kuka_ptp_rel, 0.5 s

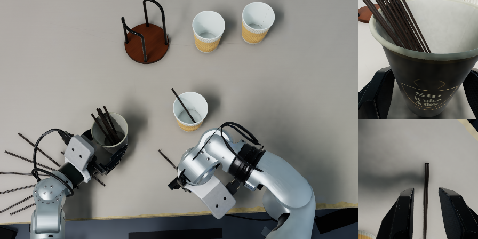R joints -76 -34 67 13 -38 -77 68, 241 -43 29, 2 2 -100, -69 72 -1, 22. L joints -11 21 3 2 -10 10 -43, 328 124 41, 74 -63 -26, -65 -76 1, 61. Camera 65 -18 939, 32 0 -95, 1 -100 0

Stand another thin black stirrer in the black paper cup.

R: PTP_REL {A1 0.86, A2 0.37, A3 2.03, A4 -0.18, A5 -7.10, A6 1.82, A7 -6.92}
R: GRIP(20.5)
L: GRIP(58.1)
